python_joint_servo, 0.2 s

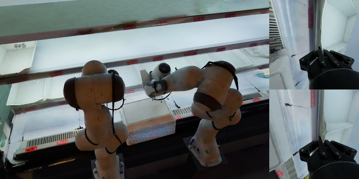R joints -33 -31 73 -157 41 173 95, 458 -97 230, 59 0 -81, 81 -1 59, 8. L joints -1 -19 -5 -160 59 178 23, 471 204 234, 60 1 -80, 80 1 60, 8. Camera -560 295 1135, 72 -19 -67, -26 -97 0
right.servo_j([-0.571, -0.549, 1.273, -2.734, 0.720, 3.019, 1.653])
right.gripper.move(0.008)
left.servo_j([-0.017, -0.329, -0.084, -2.799, 1.038, 3.100, 0.405])
left.gripper.move(0.008)

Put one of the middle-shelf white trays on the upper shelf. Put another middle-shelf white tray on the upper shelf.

right.servo_j([-0.463, -0.662, 1.152, -2.730, 0.722, 2.910, 1.646])
right.gripper.move(0.000)
left.servo_j([-0.189, -0.460, 0.039, -2.836, 0.869, 2.989, 0.563])
left.gripper.move(0.000)
